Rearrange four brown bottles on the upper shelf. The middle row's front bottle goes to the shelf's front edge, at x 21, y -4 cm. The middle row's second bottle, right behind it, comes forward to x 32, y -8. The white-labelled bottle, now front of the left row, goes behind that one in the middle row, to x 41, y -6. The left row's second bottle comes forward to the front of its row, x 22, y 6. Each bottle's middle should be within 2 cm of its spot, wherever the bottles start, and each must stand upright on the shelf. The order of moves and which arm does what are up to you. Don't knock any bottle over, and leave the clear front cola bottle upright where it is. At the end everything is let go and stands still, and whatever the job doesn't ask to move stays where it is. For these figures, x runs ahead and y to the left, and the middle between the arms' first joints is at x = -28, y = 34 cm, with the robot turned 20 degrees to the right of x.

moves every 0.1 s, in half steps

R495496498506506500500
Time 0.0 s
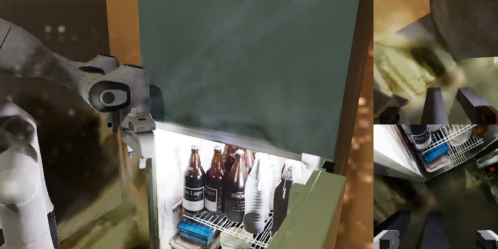C517 R460596463498600498549499413078e360508410 L423595538499600498546498411078e322508486

R488490498512512502500
R486480504524524501500
R487470510536536502500
R488456518547548504500
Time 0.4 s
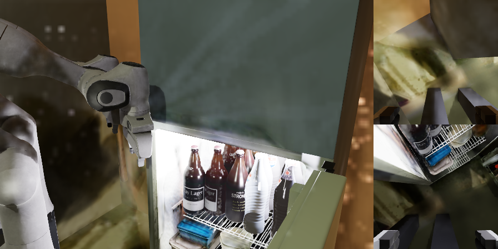C517 R460593465497600508539509408078e358509409 L423595538499600498546498411078e322508486

R490446522555556507500
R496432526566566513500
R501422528575574518500
R508412525578578526500
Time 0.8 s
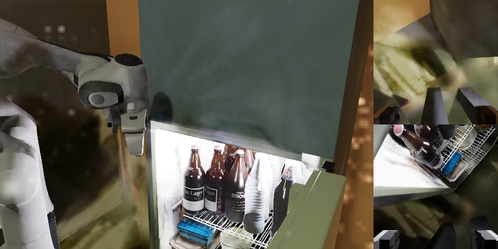C517 R462582470499591541506541409078e353512404 L423595538499600498546498411078e322508486

R513408521581580533500
R517406510582578541500
R521404504583574547500
R526408494583570554500
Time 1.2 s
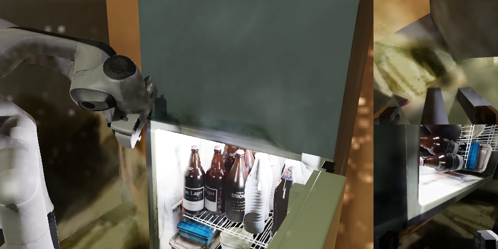C517 R467567471507566574463571440078e350516399 L423595538499600498546498411078e322508486

R531410487584566560500
R536416476584560566500
R541422468584556571500
R544432460587550576500e503510475
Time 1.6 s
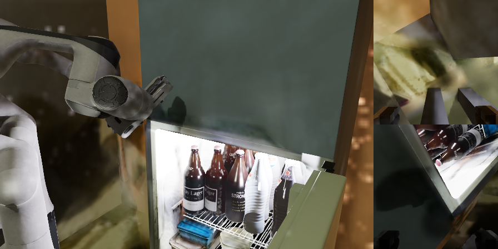C517 R473554467518533593428568490078e349518395 L423595538499600498546498411078e322508486

R548440454586546581500e507506480
R551456446586540585500
R552472443586536590500
R554494443587528593500
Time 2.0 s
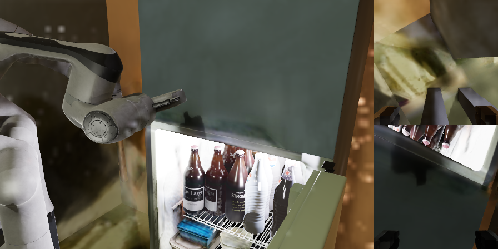C517 R481546458534501594409527532078e350519393 L423595538499600498546498411078e322508486

R557512445588524595500
R558532452588518600500
R559546455588514600500
R556564463587508602500
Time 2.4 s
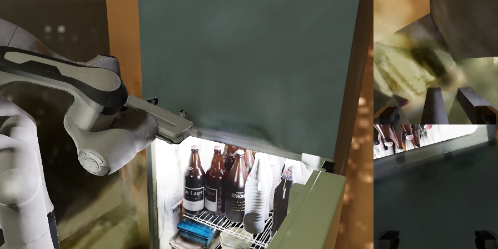C517 R489548449549480585416464541078e354518390 L423595538499600498546498411078e322508486

R554576469587506604500
R549590477588502606500
R544598486587500609500
R534608499587496609500
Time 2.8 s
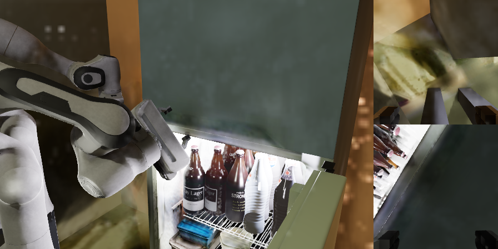C517 R495559444564474573451414512078e361516388 L423595538499600498546498411078e322508486

R527616508585494609500
R517620521586492611500
R508624529587490613500e581548394
R496624543587490613500e592644302
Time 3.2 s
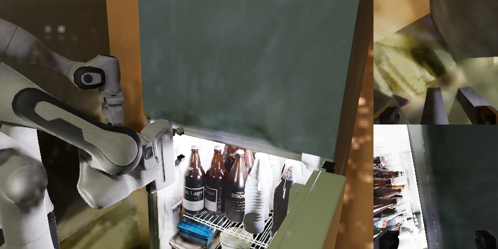C517 R498576446574484565504404472078e371517381 L423595538499600498546498411078e322508486

R484620555590488616500e602720257
R465602571596484614500e600764263
R448584583601482610500
R442558574592484596500
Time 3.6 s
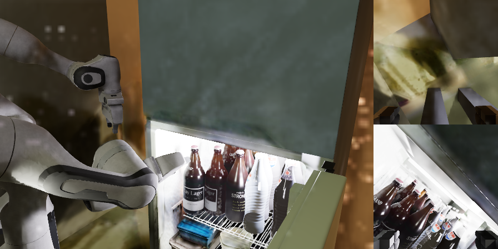C517 R494595456576502566553440440078e386542355 L423595538499600498546498411078e322508486

R448542561582488587500e548704413
R460530545565490572500e534658447
R470522537552492561500
R480514530538492543500
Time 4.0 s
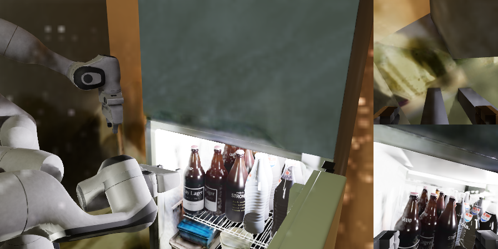C517 R487601463571507570570484431078e392563346 L423595538499600498546498411078e322508486

R487510525528494531500e522576486
R495504515517496521500e518558490
R500500511512496512500
R502498506507498506500
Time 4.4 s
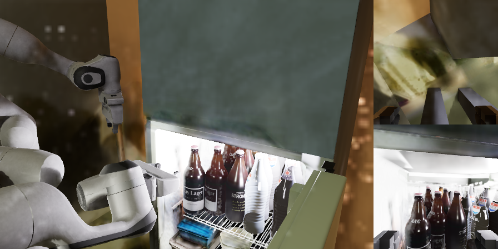C517 R486602465569509572572498431078e393568345 L423595538499600498546498411078e322508486

R502496506505498502500
R502498506
R502498506
R502498506
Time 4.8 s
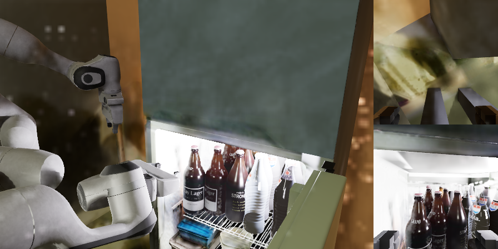C517 R486602465569509572572499431078e394570345 L423595538499600498546498411078e322508486

R502498506
R502498504
hold
hold
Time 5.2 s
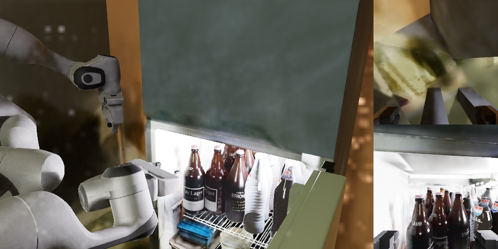C517 R486602466568508573573500431078e395573344 L423595538499600498546498411078e322508486

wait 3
R514504496 L503496486503502501500
R528506495501502497500 L506492474503506501500
R559510490503504497500e539552501 L515484442503512501500
R585516490506504493500e557576502 L520476413501516502500
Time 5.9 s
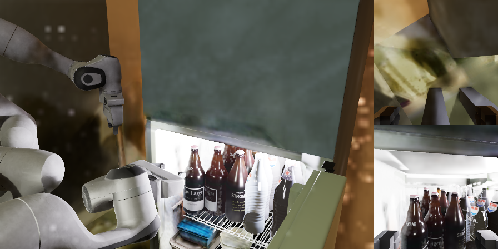C517 R491603464570508571571499430078e397575344 L424594535498600500542500409078e321508486

R613524480511510491500 L529468373499520503500
R631528475515514489500 L532464345498522501500
R627542451514526487500 L542474326496522502500
R620552430512536486500 L546484320497520503500
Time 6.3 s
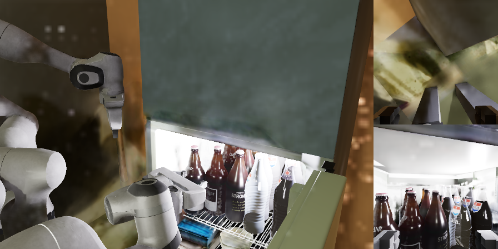C517 R506607460575504566566500425078e404585345 L430591517498600500533501405078e319509487

R604566402510550487500 L553502321495514504500
R589574382508558488500 L561518326494508507500
R583580378506558489500 L577538333494500507500
R579582378504556490500e474554505 L593552335494494507500
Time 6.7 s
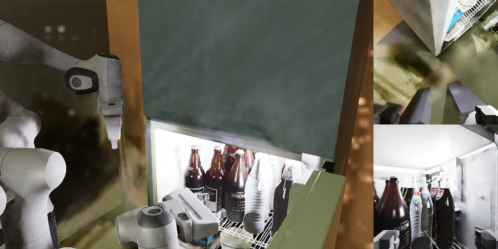C517 R523622443591501542542500409078e403597346 L438591487499600502526502404078e323507488

R575572395502548490500e493534505 L611562340494482500500
R570562414502540490500 L620568343496472495500
R557540439503528492500 L626560367498458486500
R549524456505520491500e528494504 L626550393506450478500
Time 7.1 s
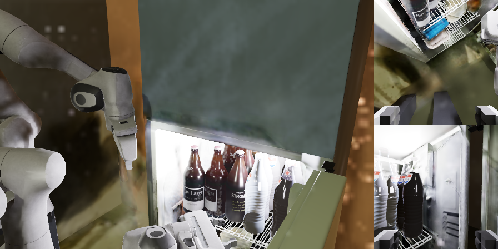C517 R532635430597502523523498403078e402602347 L453598465507600504541501409078e342503488

R535504474506512489500e526480500 L620534434514444472500
R523490484506506489500 L614522461519442468500
R513482490504502490500 L604512484525442466500
R508478488502502490500 L597508498526444465500
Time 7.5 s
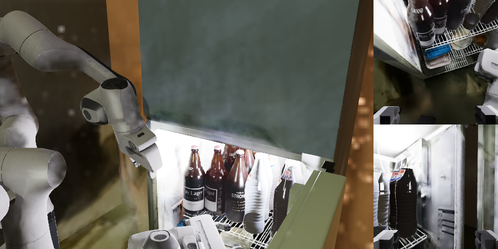C517 R534638429598501520520499402078e405602347 L469601459522595522566502425078e358502489

R507476486502502490500 L593506509531446465500
R505476485502502490500 L588508519536448467500
R503480488504500494500 L587510531543452469500
R501482491505498496500e508460492 L587514537546456470500
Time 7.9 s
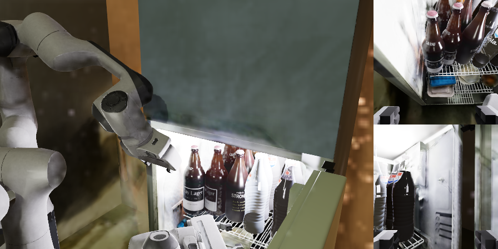C517 R535636428598497518518499402078e405601347 L480599464532581550584501446078e371505492

R498486496e508462492 L584520545550462470500
R497490499 L581524548553464471500
R495494504 L577528559558468473500
R496496506 L576530566561472474500
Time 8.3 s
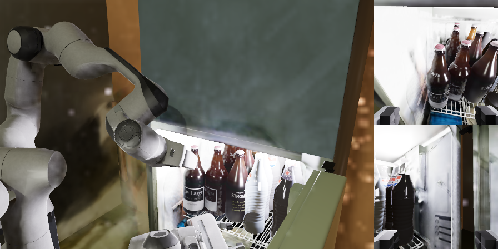C517 R536635427598496519519499402078e406597347 L489599474532556577592500462078e389511495

R495500504 L572530574564476477500
L568530578565478479500
L562528576561480481500
R499504498 L556526572559484481500
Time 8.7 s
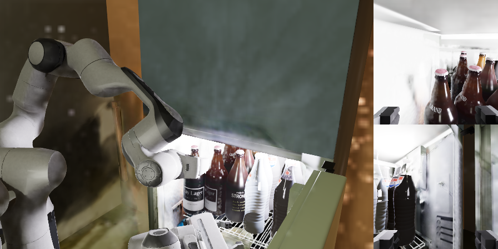C517 R535634428598496520520499402078e407596346 L498602487527523594596501472078e403521493

R501504497 L551522563554486484500
R501504497 L545518555550488485500
R499504498 L536514539541492489500
R499504498 L531512528531494491500
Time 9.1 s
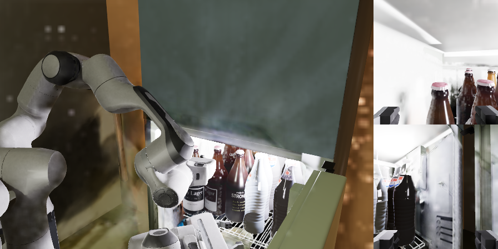C517 R535634428598496520520499402078e407596346 L503604497522499598598501478078e411529491

R499504498 L523510512519496494500
L516506502513498495500
L513502495507500497500
L510502492506500498500
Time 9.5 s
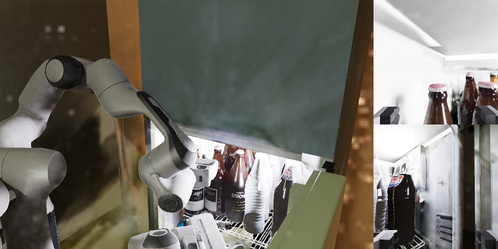C517 R535635428598497520520499402078e406596346 L504604498521494598598501479078e413532490

L510504493506500498500
L508504494506500498500
L507506497
L506508498
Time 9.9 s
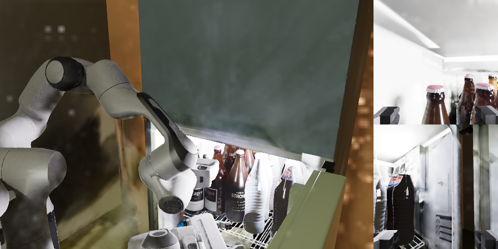C517 R535635427598496519519500402078e406596346 L505604497521492597598500479078e414533489

L504506498
L503504501
hold
hold
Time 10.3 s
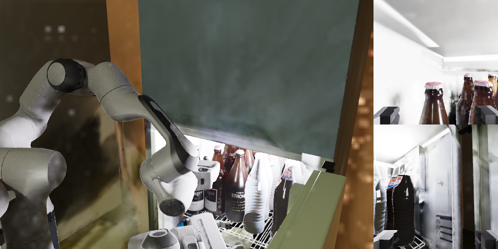C517 R535635428598496519519501402078e406597347 L505605497521491597598500479078e415534489

L498496501
hold
hold
hold
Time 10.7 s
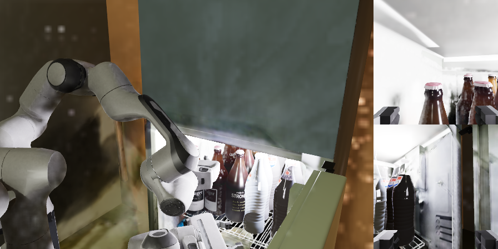C517 R535635428598496519519500402078e406597347 L505605497520491597598500479078e415534489

hold
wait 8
L498498510500496500500
L498498516500492500500
L501500532500486500500
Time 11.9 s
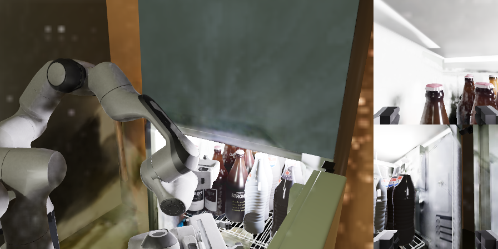C517 R535635428598496519519500402078e406597347 L505604498520490598598500480078e415534489

L503502549498482501500
L510506559496486502500
L511510563496490502500
L512514554495496504500
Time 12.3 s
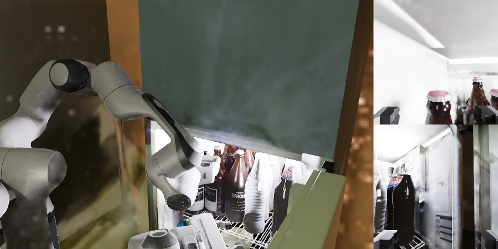C517 R535635428598496519519500402078e406597347 L505604506515489598599499485078e415534491

L513514542494500502500
L511510526
L508506514
L507504506
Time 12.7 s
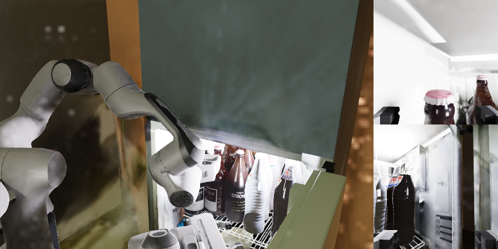C517 R535635428598496519519500402078e406597347 L506605510514490599599500486078e415534493

L506502504
L506502504
L506502504
L504500505
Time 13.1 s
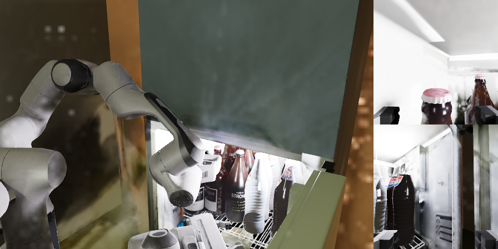C517 R535635428598496519519500402078e406597347 L507605510515491598599500485078e415534493

L502500504
hold
hold
hold
hold
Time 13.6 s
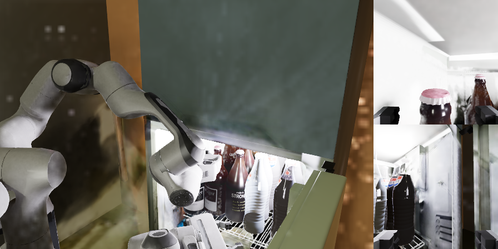C517 R535635428598496519519500402078e406597347 L507605510515491598599500485078e415534493

L498500501501500502460
L498500501501500502460
L498500501501500502460
L498500501501500502461
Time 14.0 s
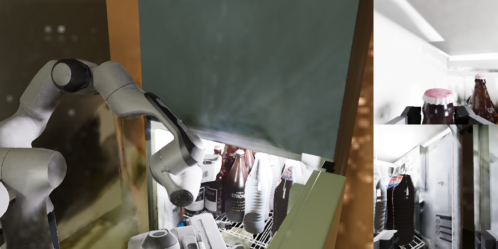C517 R535635428598496519519500402078e406597347 L507605510515491598599500485033e415534493

L500500500501500502468
L498500501501500502468
L498500501501500502468
L498476501
L498454501
L497454499
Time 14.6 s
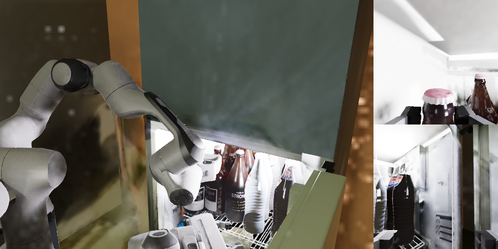C517 R535635428598496519519500402078e406597347 L507605510516492598599500484033e415534493

L499454498
L497454497
L498454496
L498454496
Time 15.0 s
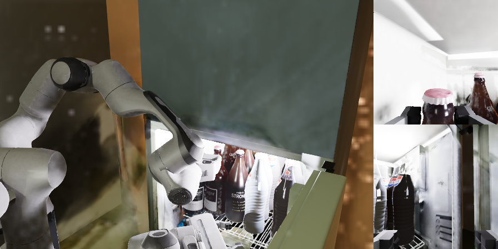C517 R535635428598496519519500402078e406597347 L507605510517493598599501483033e414533493

L498454496
L498456496
L498458496
L498464496
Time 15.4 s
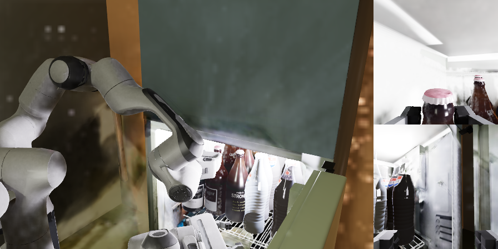C517 R535635428598496519519500402078e406597347 L507602510516492598599502484033e413532493

L497476497
L497490497
L497502497
L497510497
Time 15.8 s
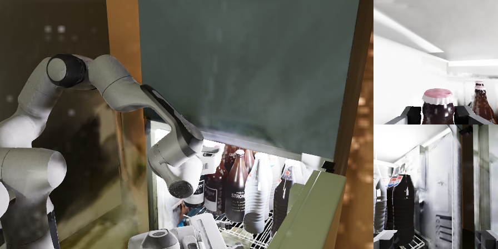C517 R535635428598496519519500402078e406597347 L507598510516491598599501484033e412530493

L497510499
L500508500
L502506499
L504504500
L504504500
L502504490499502498490
L499506483499506498490
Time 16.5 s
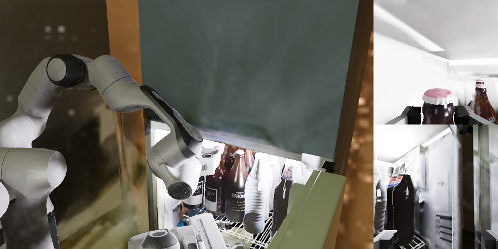C517 R535635428598496519519500402078e406597347 L506599510516491598599501484033e412530493

L497506467499512498490
L491506454499516498490
L485508439499524498490
L481504430499530498490
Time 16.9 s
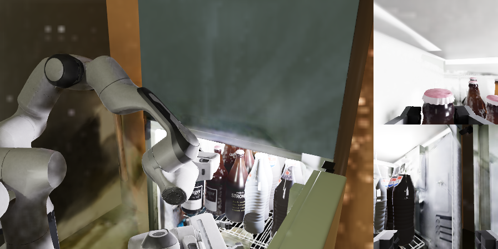C517 R535635428598496519519500402078e406597347 L505601503521492597598501479033e412530491

L476500423500536500490
L473492420500540500490
L467484421502546499490
L458480422501548497490
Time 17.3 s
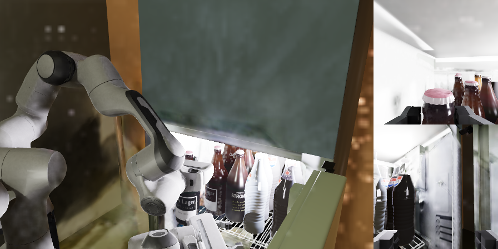C517 R535635428598496519519500402078e406597347 L502603491533493594594501467033e409528488

L448470422501548497490
L441462421501548497490
L434436426503542497490
L431414429503536497490
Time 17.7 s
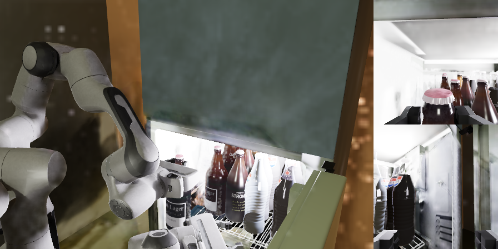C517 R535635428598496519519500402078e406597347 L494601479550493586587500450033e402521486

L429376441503524497490
L427348450501512497490
L426324468500502500490
L426310479501496502490
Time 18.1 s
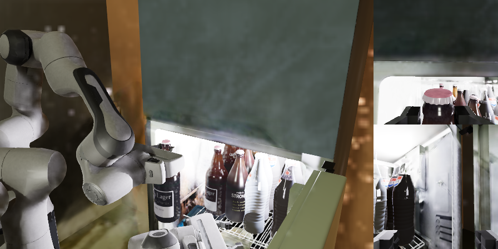C517 R535635428598496519519500402078e406597347 L484581469555491583584499445033e385511485

R495490509500498500500 L430302495501494502490
R489480515500494500500 L436304508501494502490
R474456535500486500500 L441308520499496503490
R459438552499480498500 L448312531499498503490
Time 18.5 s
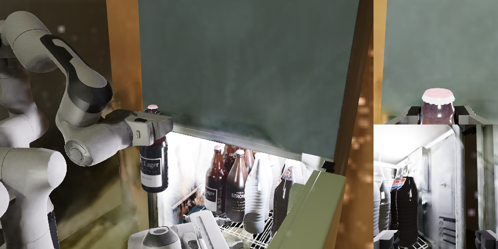C517 R534632430597497523523501403078e406597346 L474553468549492587587499451034e365504487

R439414576497470499500 L451320538501500502490
R421400590497462499500e478462490 L454328545501500502490
R408398606494452500500e488462492 L461354547
R403400615494446500500 L467376544501500502490
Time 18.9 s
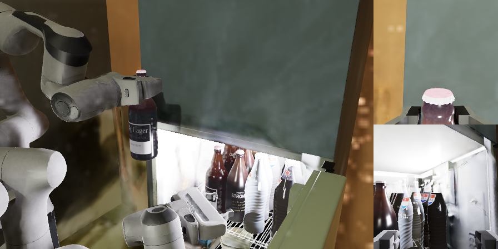C517 R526617445590496543543502410078e407594346 L466529474546492589589499454034e347502491

R421418620495450498500 L477410533
R440434625495454498500 L486434523
R476456643496462500500 L501462513503506503490
R501472658496466500500e632476546 L509478505503508503490
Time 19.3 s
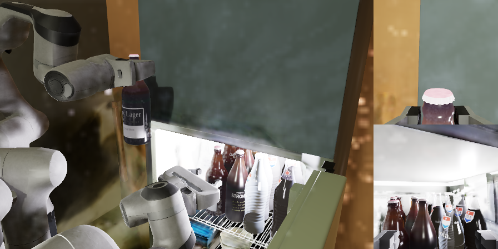C517 R518605463578494562563502422078e414592348 L461520478543492590590499456034e339502492

R522490666494468502500e651480564 L516486502503508503490
R536504667492470501500 L518488501503508503490
R538510647492476501500 L520484500501508502490
R537512623492480501500 L519482499501508502490
